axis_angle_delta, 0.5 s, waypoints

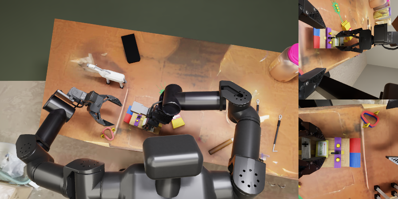R 318 57 52, 9 25 -96, 94 -34 0, 44. L 331 192 129, -30 -81 -50, -94 35 0, 99. Camera 13 58 1315, 32 -1 -95, -1 -100 1

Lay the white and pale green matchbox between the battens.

right position: 0.1 0.0 0.0; rotation: 0.47 0.16 -0.87 0.3; gripper: 6.0
left position: 0.0 0.0 0.0; rotation: -0.53 0.08 -0.84 0.1; gripper: 10.0
